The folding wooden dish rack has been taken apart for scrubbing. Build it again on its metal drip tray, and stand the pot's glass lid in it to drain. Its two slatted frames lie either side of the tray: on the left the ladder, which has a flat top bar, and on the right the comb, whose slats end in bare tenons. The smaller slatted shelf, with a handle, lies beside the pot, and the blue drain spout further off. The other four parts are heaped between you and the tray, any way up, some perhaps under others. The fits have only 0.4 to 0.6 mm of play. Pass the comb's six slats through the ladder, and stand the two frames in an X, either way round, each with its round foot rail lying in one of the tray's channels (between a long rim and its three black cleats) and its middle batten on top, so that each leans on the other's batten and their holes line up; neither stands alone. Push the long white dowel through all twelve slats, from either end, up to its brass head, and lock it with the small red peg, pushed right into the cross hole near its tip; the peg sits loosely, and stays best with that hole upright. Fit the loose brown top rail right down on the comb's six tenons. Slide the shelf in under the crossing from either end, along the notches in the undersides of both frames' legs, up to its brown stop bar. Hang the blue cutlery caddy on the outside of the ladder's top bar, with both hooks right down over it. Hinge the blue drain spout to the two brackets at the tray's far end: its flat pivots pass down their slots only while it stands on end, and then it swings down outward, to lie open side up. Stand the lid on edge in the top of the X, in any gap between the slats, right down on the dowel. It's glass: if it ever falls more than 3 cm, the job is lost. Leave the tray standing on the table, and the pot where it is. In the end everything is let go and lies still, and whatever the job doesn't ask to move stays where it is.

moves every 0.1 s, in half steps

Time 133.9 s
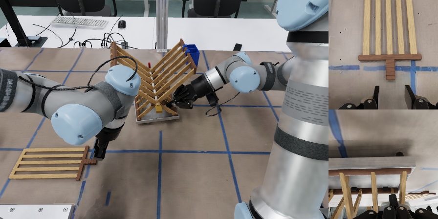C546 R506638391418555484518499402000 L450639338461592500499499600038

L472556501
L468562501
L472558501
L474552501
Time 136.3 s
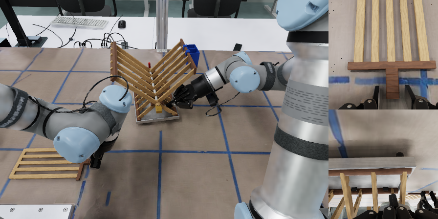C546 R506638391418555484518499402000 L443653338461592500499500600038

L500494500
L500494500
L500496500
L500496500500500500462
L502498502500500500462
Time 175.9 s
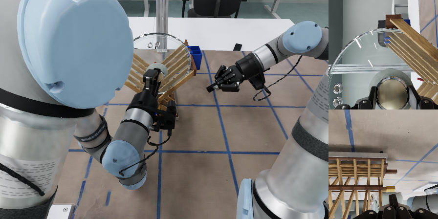C546 R542615389418555484518499402000 L498595382524499597500600501048

L500526498
L500520498
L500512500
L500508500
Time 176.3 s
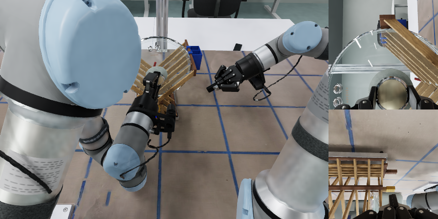C546 R542615389418555484518499402000 L498597382524499597500600501048

L500504500
L500504500
L500504500
L500504500
L500504500
L500504500498500500528
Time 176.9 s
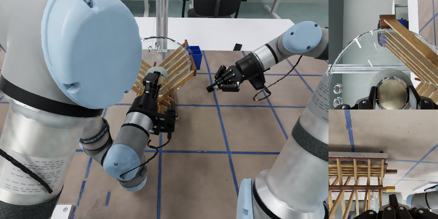C546 R542615389418555484518499402000 L498597382524498597500600502048

L500504498498500500528
L500504498498500500528
L500504498498500500528
L500504498500500502526
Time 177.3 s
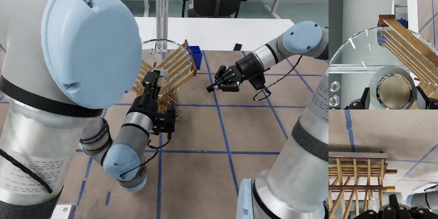C546 R542615389418555484518499402000 L498597382524499597501600501070

L500502498500500502511
L493502474
L489502450
L480502423
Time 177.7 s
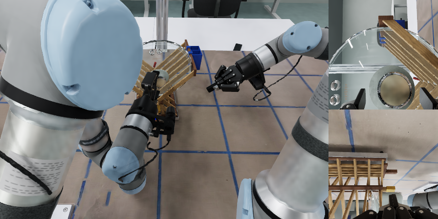C546 R542615389418555484518499402000 L497598379525499597500600501075

L475502401
L471500389
L469498383
L473498397
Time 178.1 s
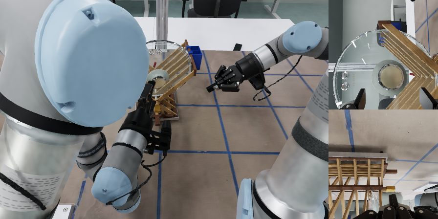C546 R542615389418555484518499402000 L494598369525499597500600501075

L476498413
L484498440
L489500464
L493500482
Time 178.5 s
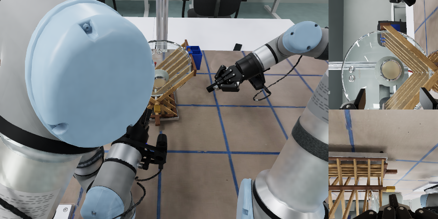C546 R542615389418555484518499402000 L492598359525499597500600501075

L498500492
hold
hold
hold
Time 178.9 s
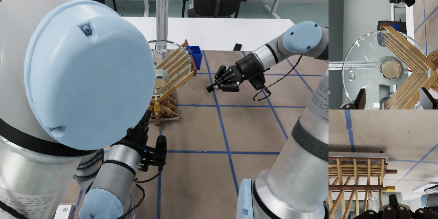C546 R542615389418555484518499402000 L492598358524499597500600501075

hold
hold
hold
hold
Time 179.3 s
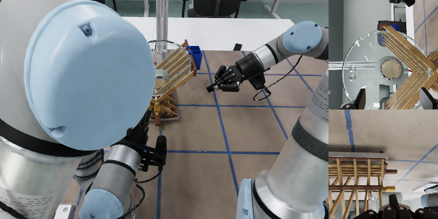C546 R542615389418555484518499402000 L492598358524499597500600501075

hold
hold
hold
hold
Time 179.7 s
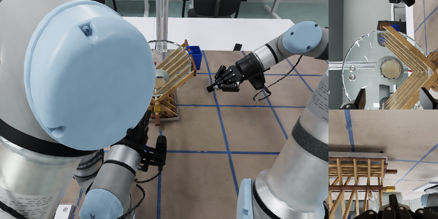C546 R542615389418555484518499402000 L492598358524499597500600501075

hold
hold
hold
